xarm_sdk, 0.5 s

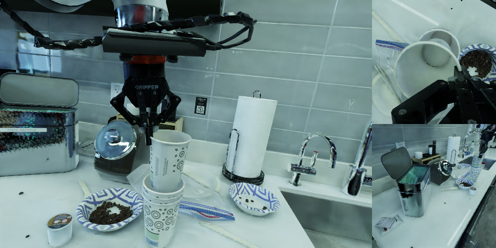R 526 -54 233, 10 -7 -99, -76 64 -12, 2. Camera 267 -289 341, 84 50 -20, 53 -84 11
arm.set_servo_cartesian([525.6, -54.0, 233.5, -173.0, 0.5, -129.8])
arm.set_gripper_position(22)

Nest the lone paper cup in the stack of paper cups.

arm.set_servo_cartesian([519.9, -52.9, 162.1, -172.9, 0.3, -130.0])
arm.set_gripper_position(0)
